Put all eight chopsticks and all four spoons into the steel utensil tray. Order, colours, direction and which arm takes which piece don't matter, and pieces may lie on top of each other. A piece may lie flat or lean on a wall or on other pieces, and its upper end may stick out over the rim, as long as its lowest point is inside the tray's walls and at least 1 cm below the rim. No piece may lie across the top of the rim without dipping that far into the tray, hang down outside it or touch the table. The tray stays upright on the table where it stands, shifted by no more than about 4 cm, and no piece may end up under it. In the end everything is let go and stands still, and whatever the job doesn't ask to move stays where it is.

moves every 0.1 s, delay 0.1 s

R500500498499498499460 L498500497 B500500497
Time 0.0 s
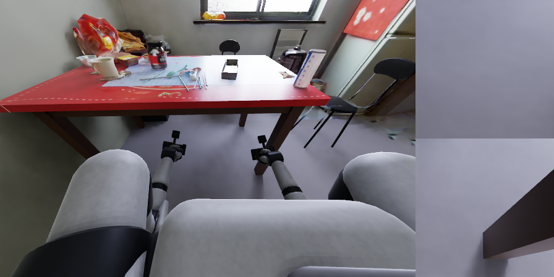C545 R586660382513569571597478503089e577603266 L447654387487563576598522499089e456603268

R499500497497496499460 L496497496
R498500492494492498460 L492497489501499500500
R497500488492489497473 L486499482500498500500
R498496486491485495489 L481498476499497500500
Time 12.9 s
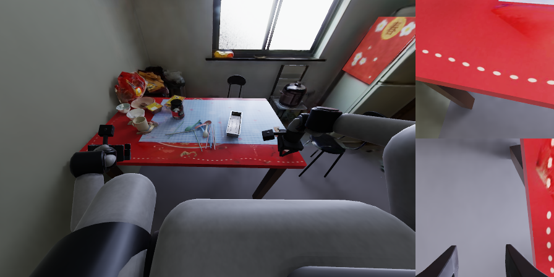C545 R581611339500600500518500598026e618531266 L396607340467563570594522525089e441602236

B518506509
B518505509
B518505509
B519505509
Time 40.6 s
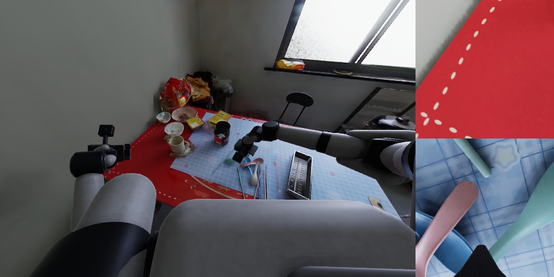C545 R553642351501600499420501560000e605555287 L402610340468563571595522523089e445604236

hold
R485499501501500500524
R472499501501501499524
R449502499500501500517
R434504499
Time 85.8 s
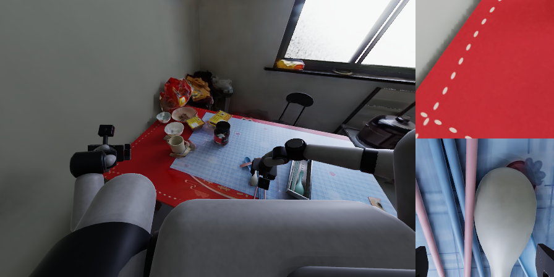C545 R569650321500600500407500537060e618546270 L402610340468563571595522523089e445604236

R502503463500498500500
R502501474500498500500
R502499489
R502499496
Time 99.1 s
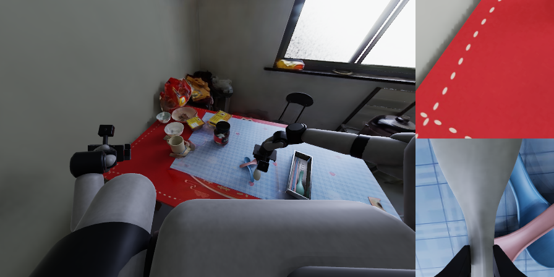C545 R573642342500600501409499542012e615548277 L402610340468563571595522523089e445604236

R502499497
R502499497
R502499497
R502499497
R502499498
R501499498
R501499499
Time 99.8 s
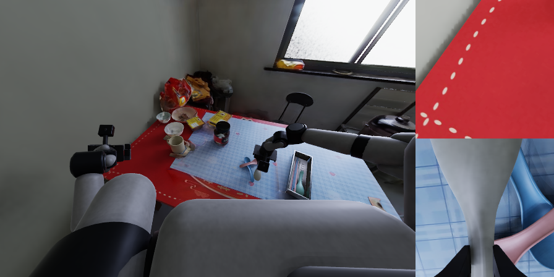C545 R573642341500600500409500542012e615547277 L402610340468563571595522523089e445604236

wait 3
R508499497
R517498496
R534498493500502500490
R545498491501504500490
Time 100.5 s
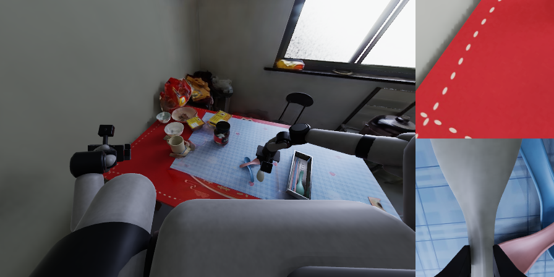C545 R579641339500600500410500543012e617545274 L402610340468563571595522523089e445604236

R561498489501505500490
R568498487500505500490
R570499484500505499490
R567499484500505500490
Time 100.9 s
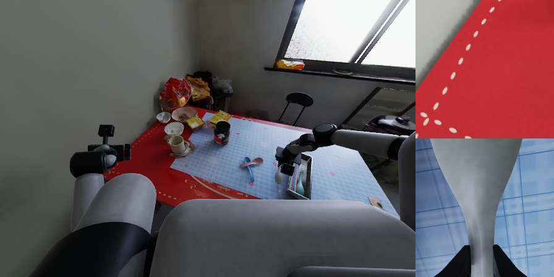C545 R604640334501600501413500549012e620539268 L402610340468563571595522523089e445604236

R560501486500505500490
R554504487500504500490
R535511490
R523516492499502501490
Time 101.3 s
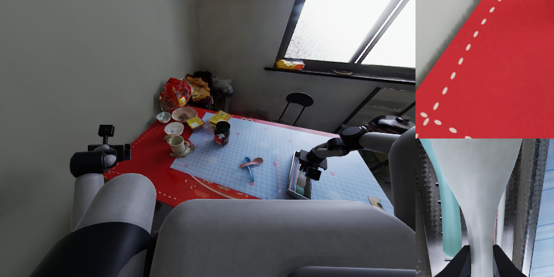C545 R627641329502600501416501554012e622538265 L402610340468563571595522523089e445604236

R508519495
R496520499
R493520501
R493518503
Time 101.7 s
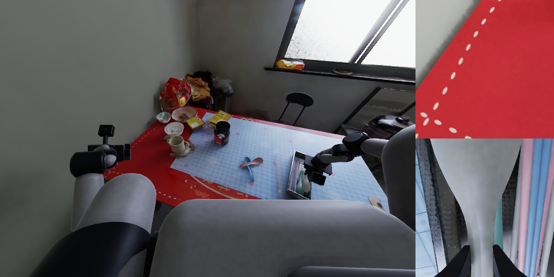C545 R630648328501600500416501555012e622543266 L402610340468563571595522523089e445604236

R497513501
R496510501
R497505502501499501514
R497502502501499501511
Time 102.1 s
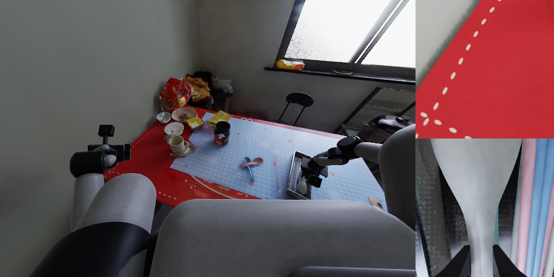C545 R630652327501600499416501554013e621546267 L402610340468563571595522523089e445604236

R497501502501500501509
R497501502
R497501502
R498501502
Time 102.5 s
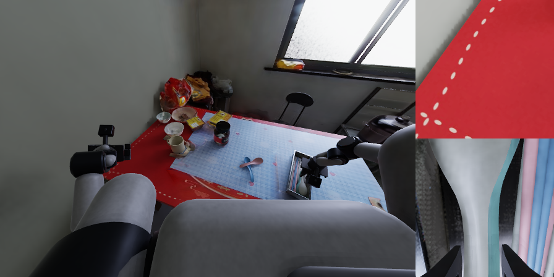C545 R630652327501600500416501555022e621545267 L402610340468563571595522523089e445604236

R498501501
R497501502
R497501501
R496501501
R497501501
R498501501
R497501501
R497501501
R498501501
R497501501
R497501501
R497500502
R498500502
R498500501
R497500502
R498500502
R497500501
R497500501
R498500501
hold
hold
R498500501
R498500501
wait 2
R498494501
R498487501
R499478500
R506469500
R501471503500502498505
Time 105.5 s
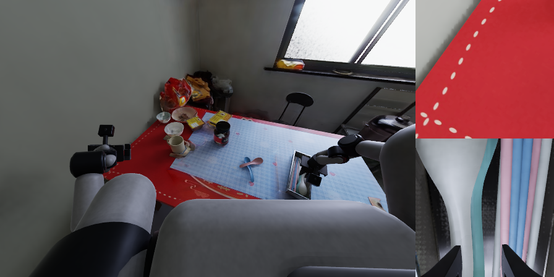C545 R628646328499600501416499555022e621542266 L402610340468563571595522523089e445604236

R492477504499504498505
R474489508499507499500
R464495513500510499500
R452497518500513500500
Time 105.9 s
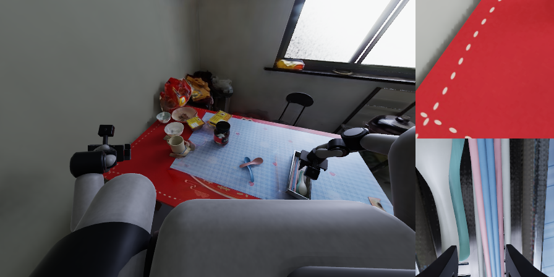C545 R620641331501600500423501564026e621538266 L402610340468563571595522523089e445604236

R444498522500514500500
R436498524500515501500
R434498523499516501500
R437498522499515500500
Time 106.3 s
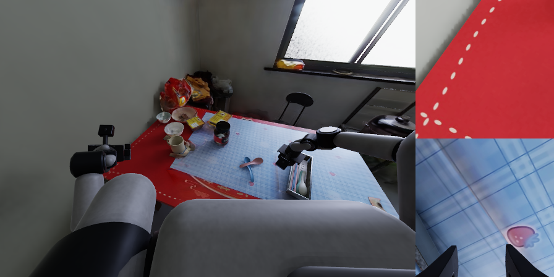C545 R597641341501600501441500581026e619541270 L402610340468563571595522523089e445604236

R438497522500514500500
R444500518500512501500
R450503515499511501500
R465508509498508501500
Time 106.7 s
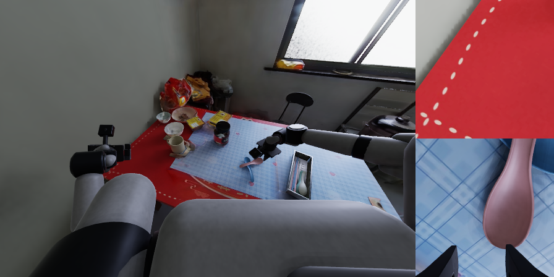C545 R575641351501600502459499591026e614549278 L402610340468563571595522523089e445604236

R474511505499504501500
R490514501499503500500
R499514499
R502510499
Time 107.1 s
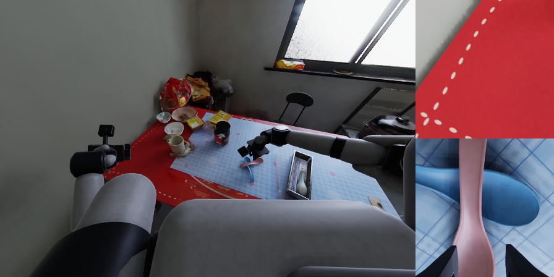C545 R569646352500600500463500593026e610554282 L402610340468563571595522523089e445604236

R499506500
R498502501
hold
hold
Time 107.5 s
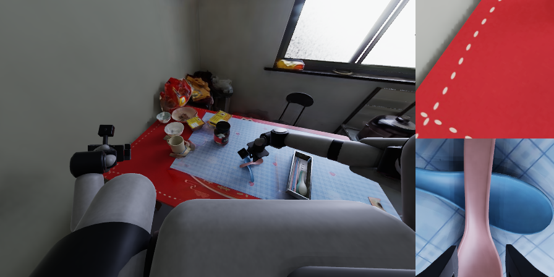C545 R569647352500600500463500593026e610555282 L402610340468563571595522523089e445604236

hold
R499500500
R497501499500502500500
R494502497500503500500
R492502495500504500500
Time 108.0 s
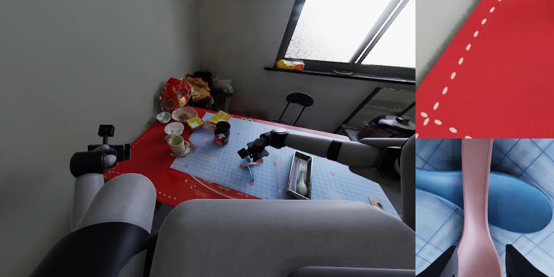C545 R569648352501600500466500594026e609556282 L402610340468563571595522523089e445604236

R491504494499503500500
R492505496499502501500
R496509497
R498512499
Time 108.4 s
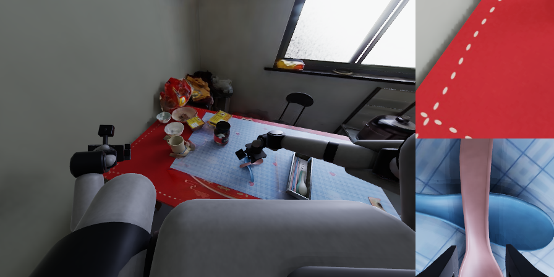C545 R566650350500600500468500595026e609558282 L402610340468563571595522523089e445604236

R500512499
R499508500
R499504501
R498502501
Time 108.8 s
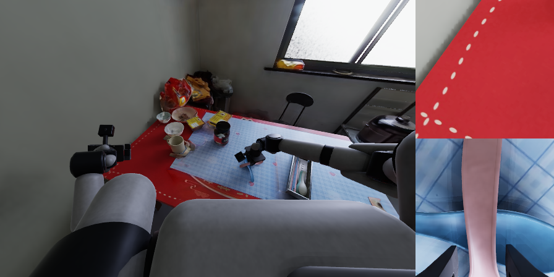C545 R566654350500600500469500595026e608560282 L402610340468563571595522523089e445604236

R499501500500500500474
R499501499500500500474
R500501499500500500484
R499500499500500500484
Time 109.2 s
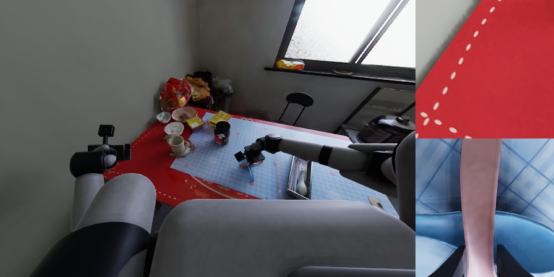C545 R566654351500600500469500595017e608560283 L402610340468563571595522523089e445604236

R499501499500500500484
R499497499
R499494498
R501486498
R502479498
R505471500
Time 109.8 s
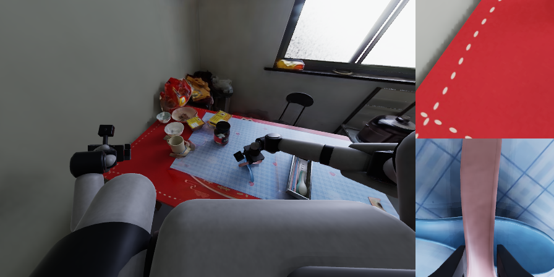C545 R564650350499600501468499595017e608558282 L402610340468563571595522523089e445604236

R505468500
R504474499
R504482499
R503491497
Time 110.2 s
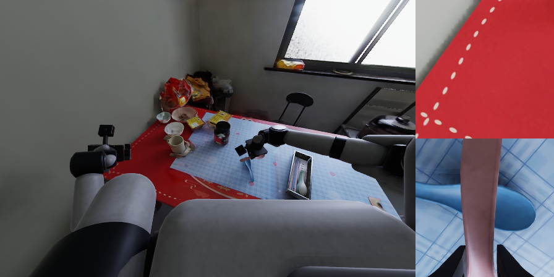C545 R565641351500600502468498595017e611553281 L402610340468563571595522523089e445604236

R503496497
R503498497
R503499497
R502499498
R502498498
R501498497
R501498498
R502499498
R502499498
R501498498
R501498498
R501498498
R501498498
R501498498
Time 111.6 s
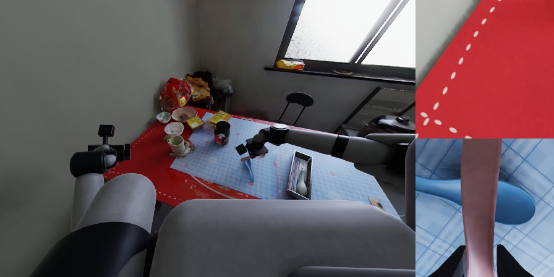C545 R565640351500600501469499595017e611552281 L402610340468563571595522523089e445604236

R502499498
R502499499
R502499499
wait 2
R508499495499497500490
R516499492500494500490
R533499485500489500490
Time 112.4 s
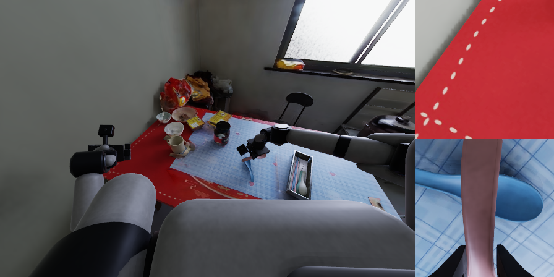C545 R568640349500600500465501594017e613549279 L402610340468563571595522523089e445604236

R544499480501485500490
R558500474500482499490
R563500470500479499490
R566499470501479499490
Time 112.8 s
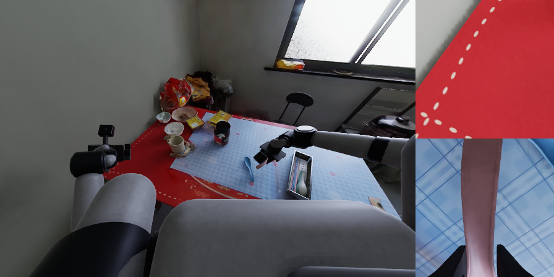C545 R587639339499600500440500580017e619541270 L402610340468563571595522523089e445604236

R568499470500480499490
R559502472500481499490
R551504476501483500490
R534509482500488501490
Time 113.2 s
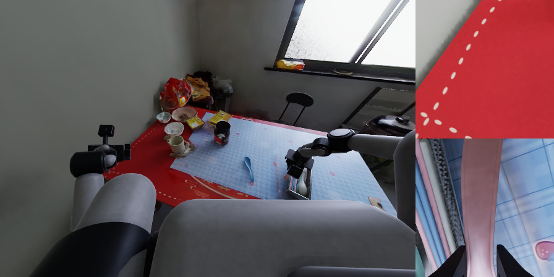C545 R611639327501600501420500560017e622534263 L402610340468563571595522523089e445604236

R524513487499492500490
R509515494499495501490
R499517498
R493518500
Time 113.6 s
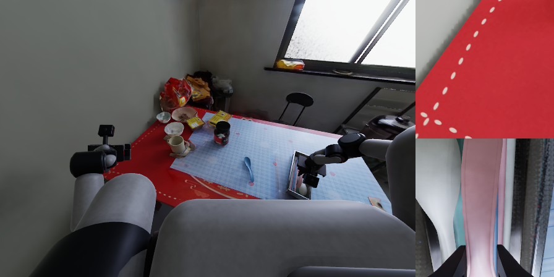C545 R619645324502600499417502555017e623536262 L402610340468563571595522523089e445604236

R494517500
R497512501
R497508502
R497504503501500501514
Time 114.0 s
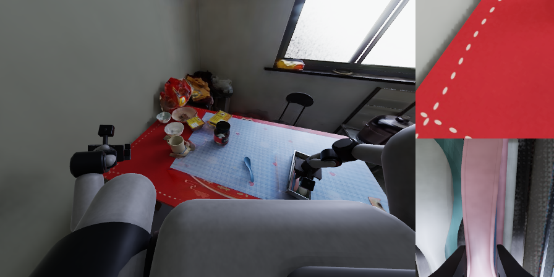C545 R618649323501600498416502554017e622539263 L402610340468563571595522523089e445604236

R497502502501500501511
R498501501501500501509
R498500502
R498501501
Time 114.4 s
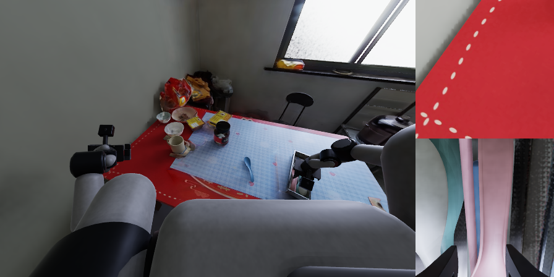C545 R618650323501600499416501555026e622540264 L402610340468563571595522523089e445604236

R498501501
hold
R498501501
hold
R498500501
hold
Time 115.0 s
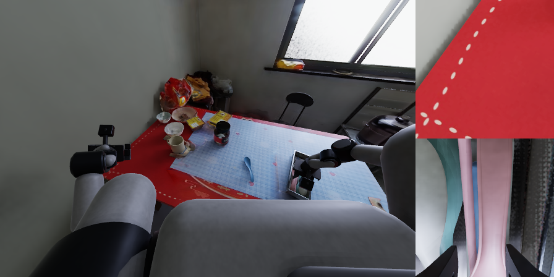C545 R618650323501600499416501554026e622540263 L402610340468563571595522523089e445604236

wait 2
R499494501
R499489501
R500482499
R502475499
R497478500500498498500
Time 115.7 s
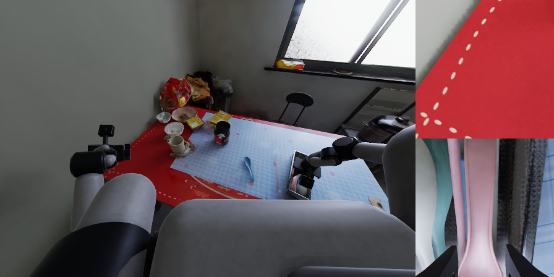C545 R617645325500600501416499555026e622537263 L402610340468563571595522523089e445604236

R488482501499495499500
R469491505499490500500
R456496510499487500500
R439500514499482501500
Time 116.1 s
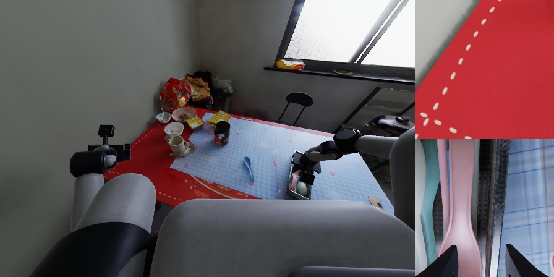C545 R608640327501600501411500546026e622536264 L402610340468563571595522523089e445604236

R435500515499480500500
R434499517500480500500
R434499517500480500500
R441501515499482500500
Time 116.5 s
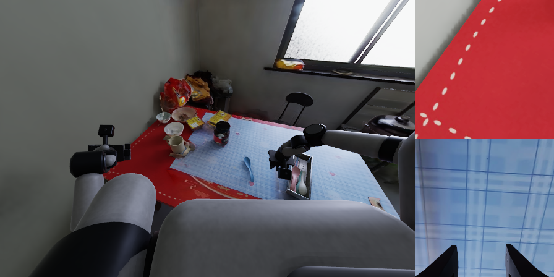C545 R582641334500600501402500520026e617544273 L402610340468563571595522523089e445604236

R445503514499484500500
R464508511500489499500
R474511508501492499500
R490513503500496499500
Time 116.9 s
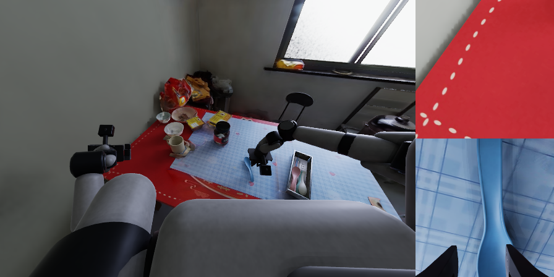C545 R564643340499600502400499503026e611552281 L402610340468563571595522523089e445604236

R499516498
R502513497
R499508498
R498502499
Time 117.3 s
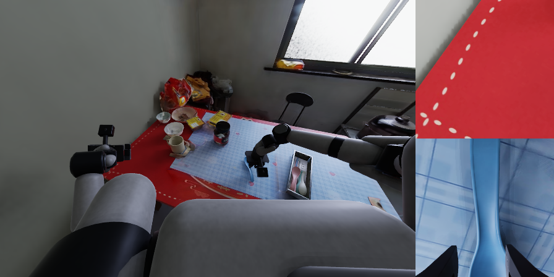C545 R565649340501600501400501502026e609555283 L402610340468563571595522523089e445604236

hold
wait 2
R499504498
R498509498500498500500
R498514497
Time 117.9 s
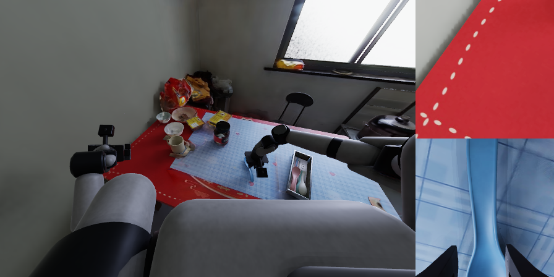C545 R564650340501600501400501501026e609557283 L402610340468563571595522523089e445604236

R497515496
R498513497
R499510499
R500506501
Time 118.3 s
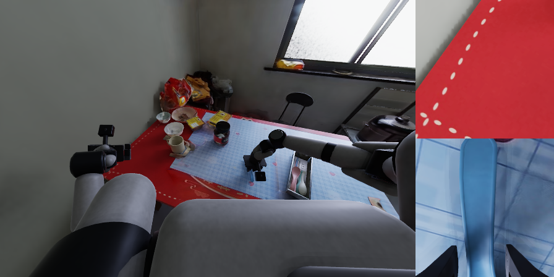C545 R564656339501600501400501500026e608560283 L402610340468563571595522523089e445604236

R500503501
R499501500500500500474
R499500500500500500474
R500500500500500500484
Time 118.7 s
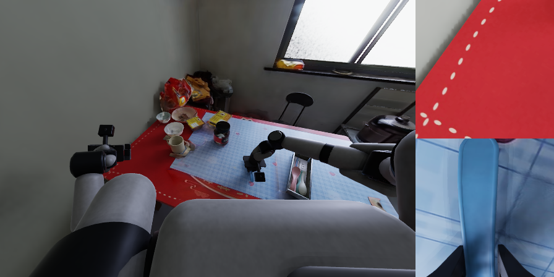C545 R564657339501600501400501500018e607561283 L402610340468563571595522523089e445604236

R500499500500500500484
R501499500500500500484
R500497500
R501493500
R502485500
R501477500
R505470501
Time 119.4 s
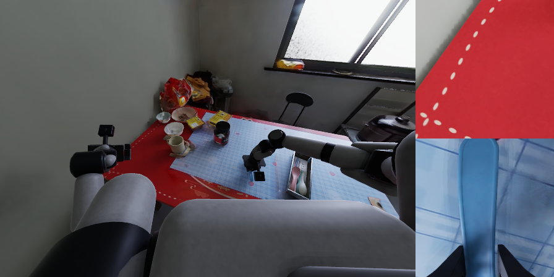C545 R562652339499600501400499500018e608558283 L402610340468563571595522523089e445604236

R506469500
R506475500
R506482500
R504491497
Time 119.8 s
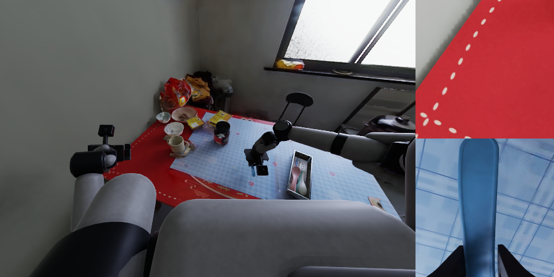C545 R563642340499600501400499500018e610552282 L402610340468563571595522523089e445604236

R504497497
R504500497
R504500498
R504499498
R504499498
R504500498
R504500498
R503499498
R503499498
R503500498
R504500498
R503499498
R503499498
R504499498
R504500498
R504499498
R504499498
R504500498
R504499498
R503499498
R504500498
R504500498
R503499498
R503499498
R512499498499502499490
R520499498499504499490
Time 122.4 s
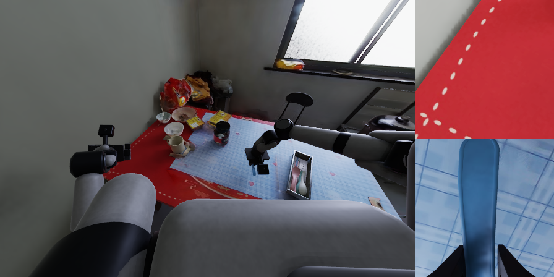C545 R563642340500600501400500501018e611551281 L402610340468563571595522523089e445604236

R537499498499507499490
R548497500500510500490
R565498499499514499490
R573499497499516498490
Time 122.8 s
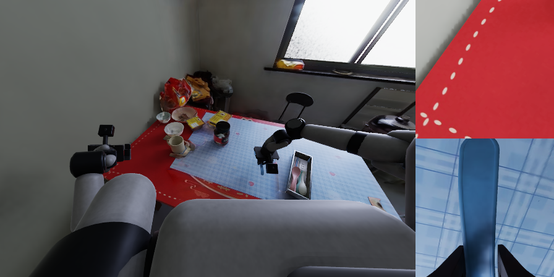C545 R580641340500600501401499513018e615547277 L402610340468563571595522523089e445604236

R577498497499517498490
R577497497499517499490
R575497497499517500490
R573498496499516500490
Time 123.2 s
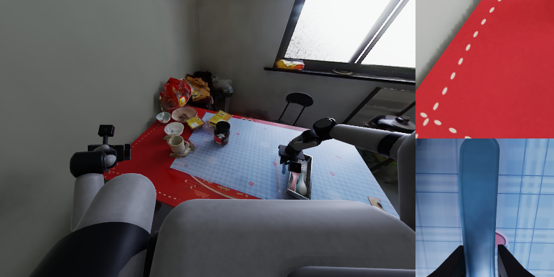C545 R611640340500600501407500537017e618544273 L402610340468563571595522523089e445604236

R562501497499514499490
R554504497499512499490
R534510497499508501490
R519516498499505501490
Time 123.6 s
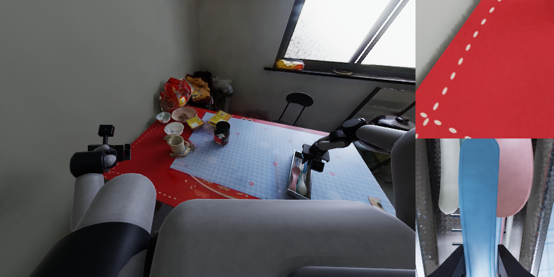C545 R636640339502600501416502554017e618546273 L402610340468563571595522523089e445604236

R504520498
R496520500
R496518499
R498517499
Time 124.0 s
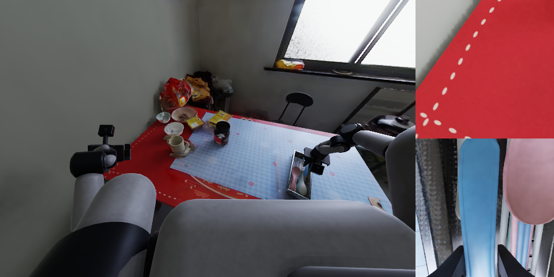C545 R636648339502600500416501554017e616552276 L402610340468563571595522523089e445604236

R499512499
R498509499
R499503500500500500514
R499501499500500500511
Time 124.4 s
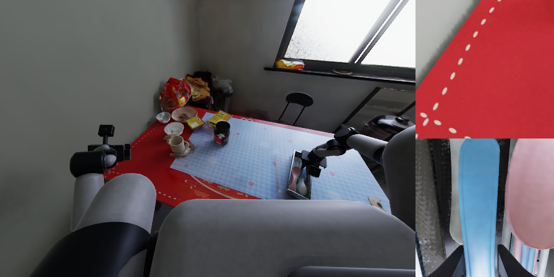C545 R636652339502600500416501554018e615555277 L402610340468563571595522523089e445604236

R501499499500500500509
hold
hold
hold
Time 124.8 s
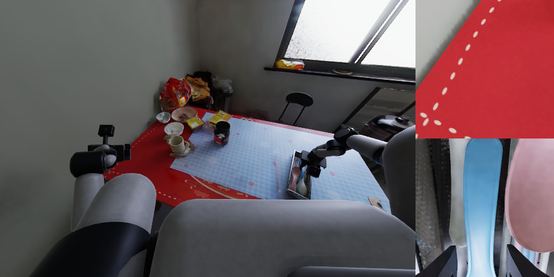C545 R636652339501600500416501554027e615555277 L402610340468563571595522523089e445604236

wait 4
R499490500
R499480500
R504461500
R508445502
